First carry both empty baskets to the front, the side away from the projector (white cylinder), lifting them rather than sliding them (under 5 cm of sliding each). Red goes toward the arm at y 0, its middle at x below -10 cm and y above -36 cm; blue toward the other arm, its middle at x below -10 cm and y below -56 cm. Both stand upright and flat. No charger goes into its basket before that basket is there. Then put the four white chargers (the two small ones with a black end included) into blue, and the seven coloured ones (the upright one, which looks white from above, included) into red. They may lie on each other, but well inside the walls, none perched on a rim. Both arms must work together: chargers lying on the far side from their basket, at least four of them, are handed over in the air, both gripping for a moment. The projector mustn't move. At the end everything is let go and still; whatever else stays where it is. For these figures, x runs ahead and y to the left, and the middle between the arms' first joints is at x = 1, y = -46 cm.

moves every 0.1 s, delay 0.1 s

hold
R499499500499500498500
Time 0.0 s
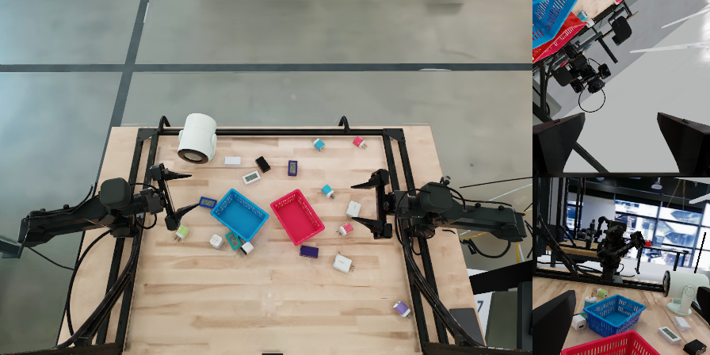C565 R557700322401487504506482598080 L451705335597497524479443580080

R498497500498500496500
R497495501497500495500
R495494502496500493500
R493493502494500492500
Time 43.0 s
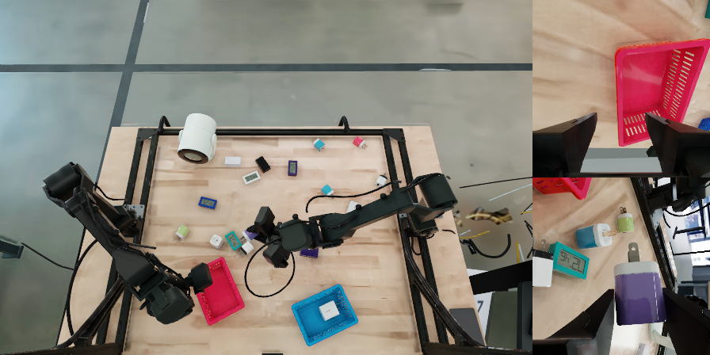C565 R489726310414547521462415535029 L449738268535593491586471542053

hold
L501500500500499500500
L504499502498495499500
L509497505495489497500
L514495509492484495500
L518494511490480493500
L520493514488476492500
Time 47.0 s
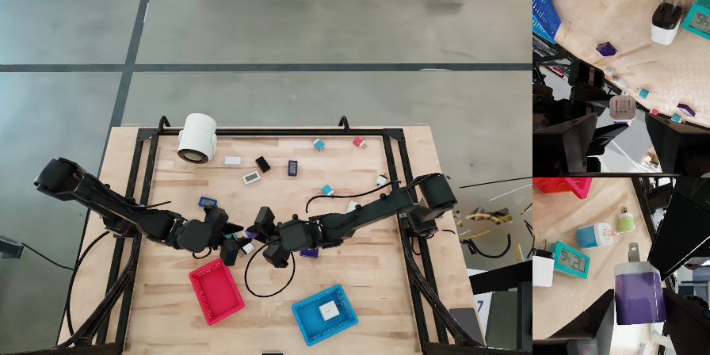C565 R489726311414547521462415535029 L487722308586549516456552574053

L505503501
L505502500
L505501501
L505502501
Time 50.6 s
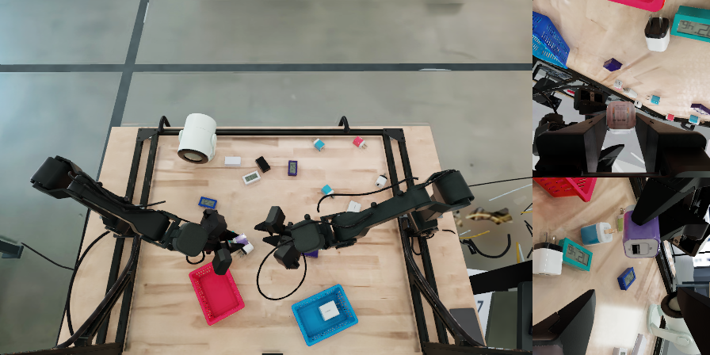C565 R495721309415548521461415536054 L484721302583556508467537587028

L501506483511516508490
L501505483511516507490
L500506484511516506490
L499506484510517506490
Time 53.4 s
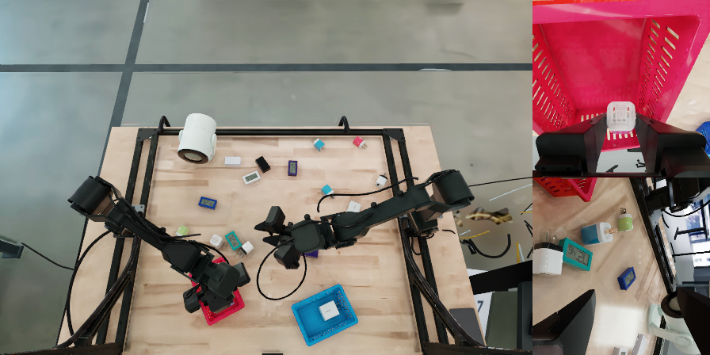C565 R496721309415548521461415536054 L471748265529589464589489544028

L500503500500500500509
L500494500500500500507
L500488500
L501480500
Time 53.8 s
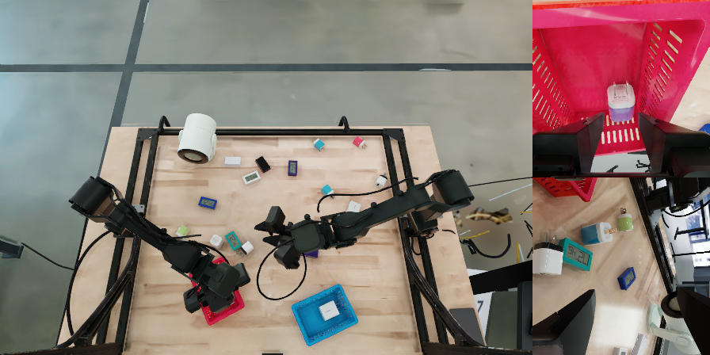C565 R496721309415548521461415536054 L471748265529589464589489544037

L500477500
L500475500500500500517
L500475500500500500517
L500485500500500500511
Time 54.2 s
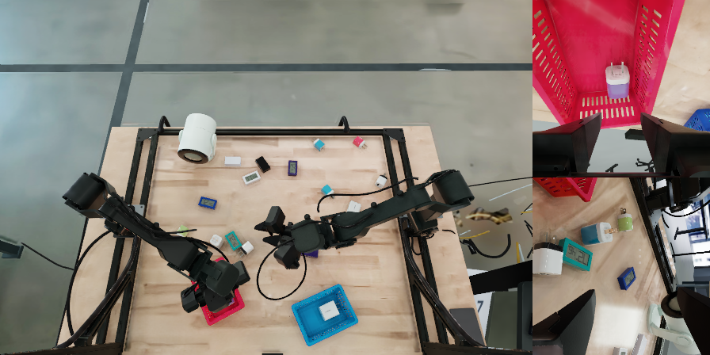C565 R496721309415548521461415536054 L471739265529589464589489544047

L500495500
hold
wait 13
R503502504499501499500
R513506514497501495500
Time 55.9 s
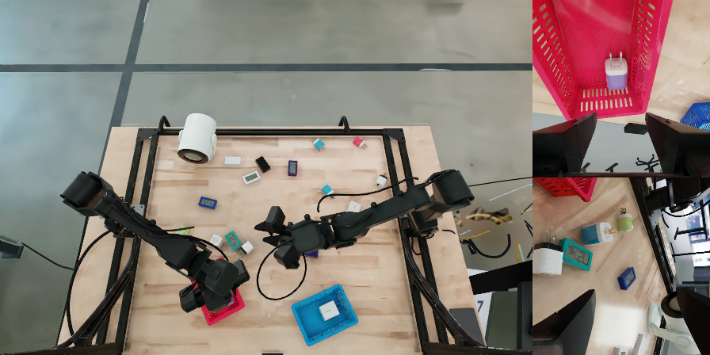C565 R496721309415548521461415536054 L471736265529589464589489544053

R529512525492501491500
R546518534487502486500
R562525536482504483500
R576529532478506481500
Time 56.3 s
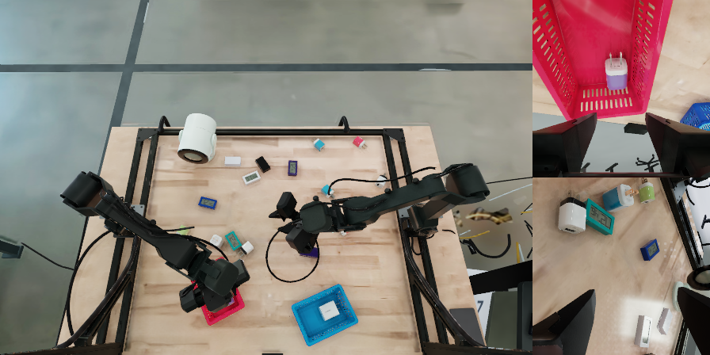C565 R510726319423562516451427548054 L471736265529589464589489544053

R585532523475508480500
R588533511472510481500
R586532500471512482500
R577528492472512485500
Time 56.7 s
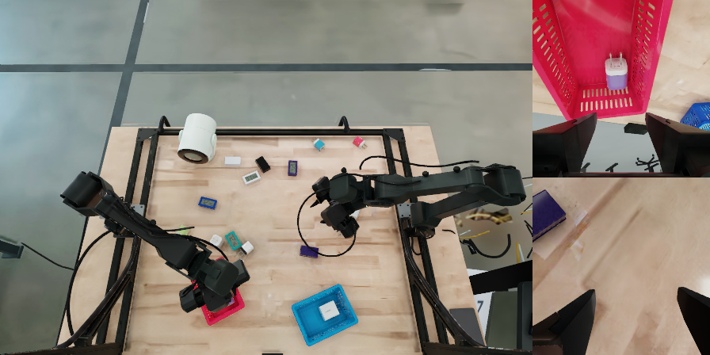C565 R544737327443582499446464576054 L471736265529589464589489544053

R563522486476511488500
R546516486481509491500
R526510489488506495500
R510504496495503499500
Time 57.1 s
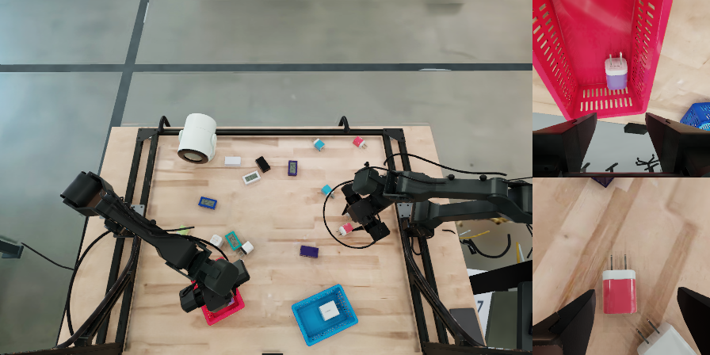C565 R567743322455587480456497590054 L471736265529589464589489544053

hold
hold
hold
hold
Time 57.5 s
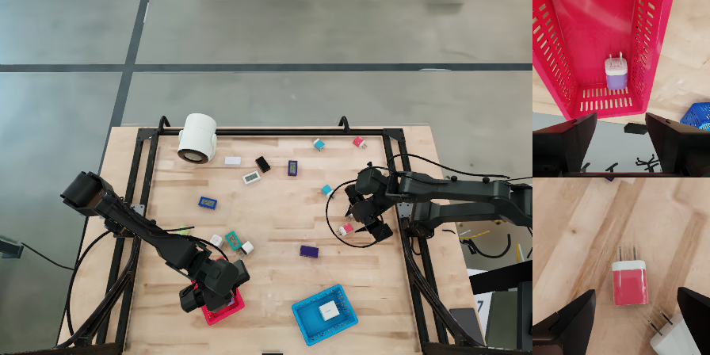C565 R569744321455587479458500591054 L471736265529589464589489544053

R498504499500499500500
R497510498
R497513497500498500500
R498513498
R497512498500498499500
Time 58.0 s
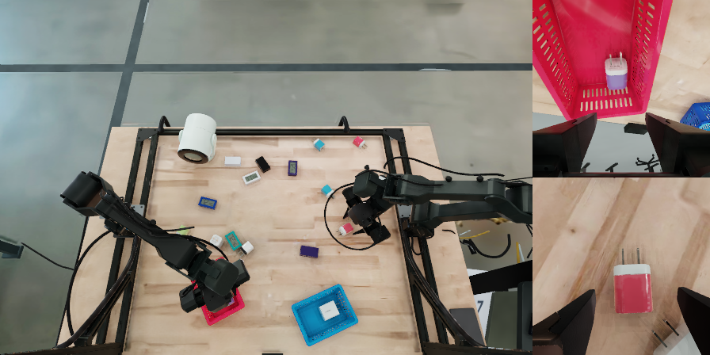C565 R568748320455587478456499590054 L471736265529589464589489544053

R498513498
R498508499
R499508499
R498509498500499500500
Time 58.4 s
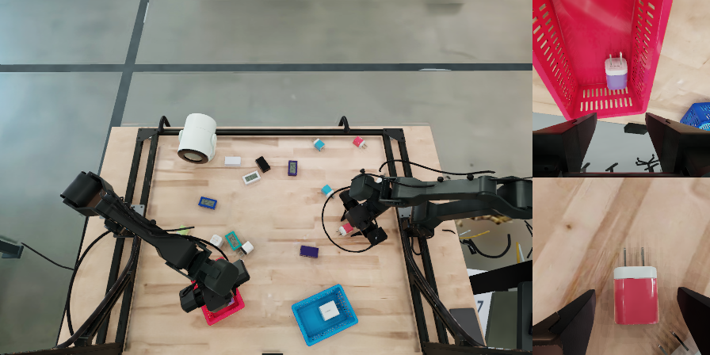C565 R567752320456587477454500589054 L471736265529589464589489544053

R499508498
R499504500500499500460
R500502500500500500460
R500501500500500500460
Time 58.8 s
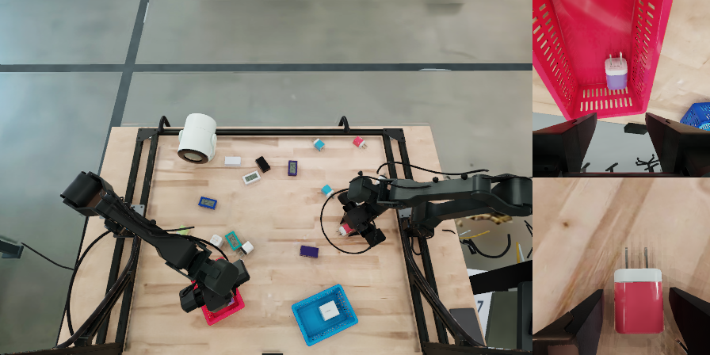C565 R566754319456587477453500588036 L471736265529589464589489544053

R500500500500500500473
R501495500500500500473
R501489500500500500473
R500486500
